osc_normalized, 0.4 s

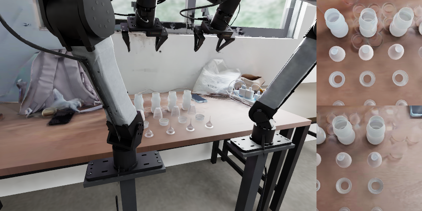R 226 -121 325, 59 4 -81, 4 -100 -1, 97. L 218 138 327, 59 1 -81, 3 -100 1, 97. Camera -369 230 324, 91 -23 -34, -24 -97 0

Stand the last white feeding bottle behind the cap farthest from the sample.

[0.004, 0.001, -0.004, 0.000, 0.004, 0.003, -0.99, 0.000, 0.000, 0.000, 0.000, 0.000, 0.000, -1.00]
